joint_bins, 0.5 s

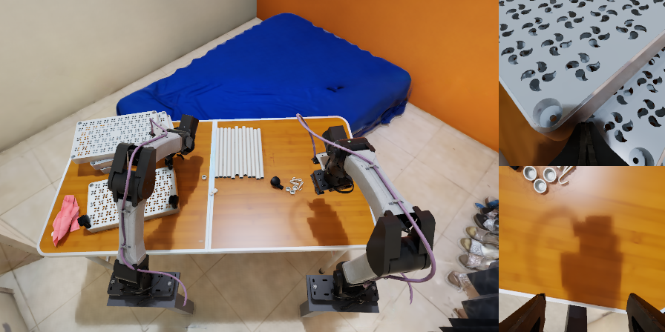R joints 10 87 72 -70 0 -5, 275 -262 167, 9 2 -100, 25 -97 0, 54. L joints -12 129 91 -29 -52 -60, 499 335 84, 40 72 -57, 86 -51 -4, 0. Camera -137 -37 947, 53 2 -85, 2 -100 -1

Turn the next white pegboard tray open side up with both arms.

128 128 128 128 128 128 153 119 122 129 106 124 110 0
